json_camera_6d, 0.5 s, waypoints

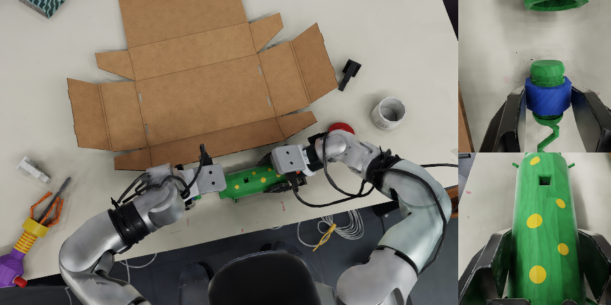R 70 51 925, -79 36 49, -26 -93 27, 50. L -82 85 912, 16 23 96, 25 93 -26, 34. Camera 933, 0 -27 -96
{"right": {"position": [0.070, 0.051, 0.925], "rotation": [-0.552, -0.084, -0.830, -0.259, -0.928, 0.266], "gripper": 0.050}, "left": {"position": [-0.082, 0.085, 0.912], "rotation": [0.954, -0.286, -0.089, 0.254, 0.931, -0.262], "gripper": 0.034}}

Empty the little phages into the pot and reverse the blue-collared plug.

{"right": {"position": [0.070, 0.051, 0.925], "rotation": [-0.552, -0.084, -0.830, -0.260, -0.928, 0.266], "gripper": 0.008}, "left": {"position": [-0.082, 0.087, 0.911], "rotation": [0.955, -0.283, -0.091, 0.250, 0.929, -0.271], "gripper": 0.000}}
